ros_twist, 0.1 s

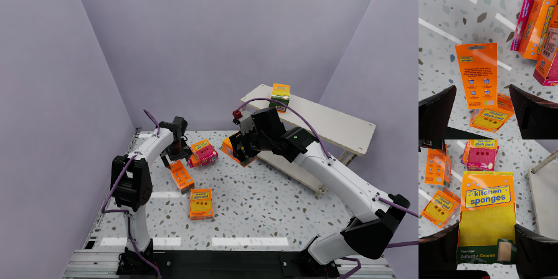R 327 -64 290, 62 46 -64, 63 -78 4, 67. L 389 216 118, 24 15 -96, 52 -86 -1, 87. Camera -120 45 809, 70 2 -72, 1 -100 -2

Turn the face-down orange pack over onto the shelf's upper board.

right_twist: {linear: {x: -0.009, y: -0.093, z: 0.097}, angular: {x: -0.01, y: -0.05, z: -0.31}}
right_gripper: {position: 0.063}
left_twist: {linear: {x: -0.008, y: 0.004, z: -0.027}, angular: {x: 0.03, y: 0.01, z: 0.03}}
left_gripper: {position: 0.087}
